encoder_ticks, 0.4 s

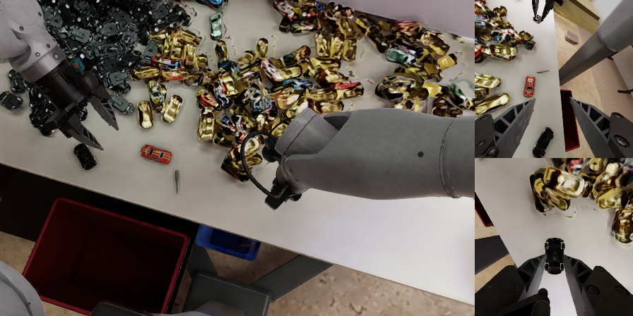R joints 14 -72 -51 -105 110 38 -11, 322 -57 62, 1 4 -100, 92 -40 0, 24. L joints 160 46 -95 -72 -81 -25 -72, 301 304 125, -35 -59 -73, -91 3 41, 56. Camera 117 -14 842, 29 8 -95, 28 -96 0
2205,1229,1464,848,3303,2482,1921,24,3867,2575,963,1226,1130,1759,1229,56

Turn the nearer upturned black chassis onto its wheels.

2124,1178,1463,919,3312,2476,1892,14,3710,2631,1094,1009,1551,1715,1608,48
